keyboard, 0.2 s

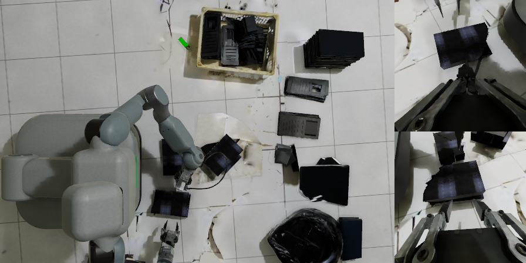R -86 1915 -528, 12 80 59, 98 0 -19, 52. L -51 1917 -344, -25 75 -62, -92 1 38, 0. Camera 2021, 3 100 -2, 100 -3 0

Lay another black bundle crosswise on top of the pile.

R> a3 s3 q1 x2 L> a4 s4
